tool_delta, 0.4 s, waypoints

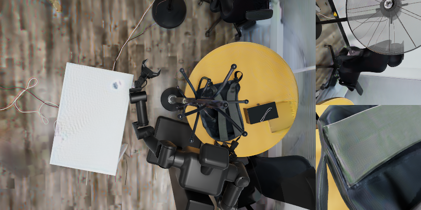R 551 1693 -377, -17 88 45, 90 33 -29, 85. L 6 1471 256, 58 25 78, 80 0 -60, 107. Camera 1746, 2 100 -3, 100 -2 0

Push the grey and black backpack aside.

R548475530497507502499
